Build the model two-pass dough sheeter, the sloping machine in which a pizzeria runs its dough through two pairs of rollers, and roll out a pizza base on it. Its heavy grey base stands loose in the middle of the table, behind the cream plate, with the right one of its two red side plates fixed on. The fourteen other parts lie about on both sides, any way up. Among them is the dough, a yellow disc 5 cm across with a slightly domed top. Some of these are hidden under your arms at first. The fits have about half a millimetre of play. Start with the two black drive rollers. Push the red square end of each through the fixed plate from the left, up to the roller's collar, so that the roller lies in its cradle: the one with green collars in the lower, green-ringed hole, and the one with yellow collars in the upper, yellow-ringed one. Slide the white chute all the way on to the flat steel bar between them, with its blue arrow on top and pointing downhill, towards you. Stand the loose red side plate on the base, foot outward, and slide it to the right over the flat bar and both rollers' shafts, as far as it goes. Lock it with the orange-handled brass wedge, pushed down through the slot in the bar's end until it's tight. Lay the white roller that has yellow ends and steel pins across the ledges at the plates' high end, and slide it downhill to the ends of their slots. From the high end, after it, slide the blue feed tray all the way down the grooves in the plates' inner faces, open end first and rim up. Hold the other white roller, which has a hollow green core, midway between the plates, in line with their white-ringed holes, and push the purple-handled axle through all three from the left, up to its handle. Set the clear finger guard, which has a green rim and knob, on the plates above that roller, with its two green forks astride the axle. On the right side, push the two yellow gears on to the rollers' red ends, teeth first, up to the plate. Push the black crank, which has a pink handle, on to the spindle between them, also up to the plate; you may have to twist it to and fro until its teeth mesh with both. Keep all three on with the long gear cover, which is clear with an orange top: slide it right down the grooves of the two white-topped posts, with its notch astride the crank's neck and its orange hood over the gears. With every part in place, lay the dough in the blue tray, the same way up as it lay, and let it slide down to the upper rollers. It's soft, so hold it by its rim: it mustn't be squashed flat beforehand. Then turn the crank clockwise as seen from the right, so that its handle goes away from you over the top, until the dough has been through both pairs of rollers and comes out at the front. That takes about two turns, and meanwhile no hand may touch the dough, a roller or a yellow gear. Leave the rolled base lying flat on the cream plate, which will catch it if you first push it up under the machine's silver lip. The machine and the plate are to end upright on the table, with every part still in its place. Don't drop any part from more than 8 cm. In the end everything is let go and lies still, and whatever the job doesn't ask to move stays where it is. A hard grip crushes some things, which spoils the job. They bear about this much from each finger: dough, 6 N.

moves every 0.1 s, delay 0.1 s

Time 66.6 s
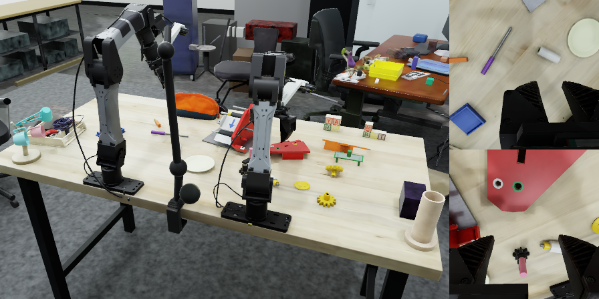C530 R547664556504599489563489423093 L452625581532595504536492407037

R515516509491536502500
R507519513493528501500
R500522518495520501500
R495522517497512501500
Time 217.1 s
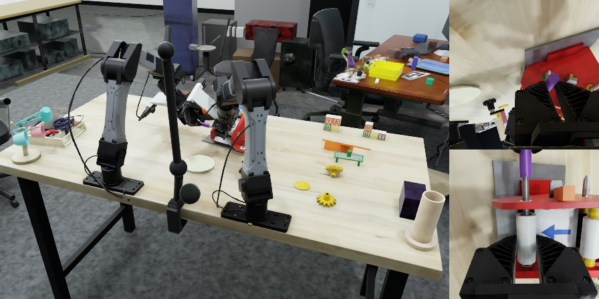C530 R505669582501578563543443570026 L481667595563577494549466580014

L507501494
L506501495
L505501496
L505501496
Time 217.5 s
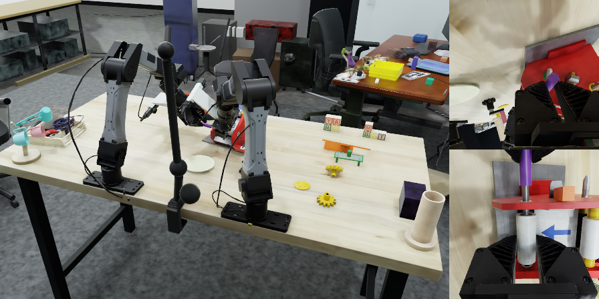C530 R505669582501577563543443570026 L483667594563577494549466580014

L505501496
L505501496
L505502495
L506501495
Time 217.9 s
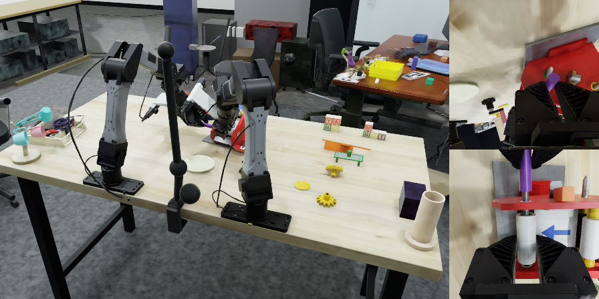C530 R505669582501577563543443570026 L485667593563577494549466580014

L506501494499501499490
L507501494
L507501494
L508501493
